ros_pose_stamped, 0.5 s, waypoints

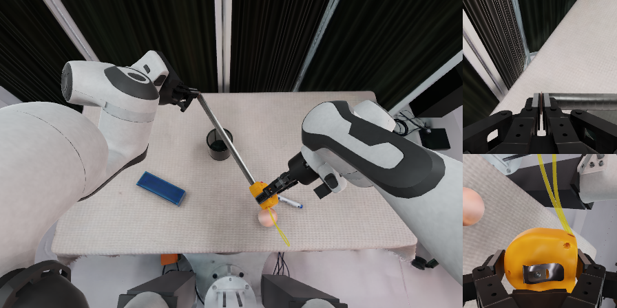R 336 -72 193, -41 59 -70, -39 58 72, 65. L 614 150 239, 45 -56 -70, -82 -57 -6, 3. Camera 199 35 847, 36 -1 -93, 4 -100 3
right_pose: {position: {x: 0.3360, y: -0.0719, z: 0.1927}, orientation: {x: 0.272, y: -0.880, z: -0.371, w: 0.116}}
right_gripper: {position: 0.0646}
left_pose: {position: {x: 0.6145, y: 0.1501, z: 0.2392}, orientation: {x: 0.812, y: -0.434, z: 0.357, w: 0.155}}
left_gripper: {position: 0.0027}

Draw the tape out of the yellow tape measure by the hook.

right_pose: {position: {x: 0.3266, y: -0.0863, z: 0.1907}, orientation: {x: 0.270, y: -0.883, z: -0.366, w: 0.111}}
right_gripper: {position: 0.0244}
left_pose: {position: {x: 0.6260, y: 0.1606, z: 0.2372}, orientation: {x: 0.820, y: -0.427, z: 0.346, w: 0.163}}
left_gripper: {position: 0.0002}
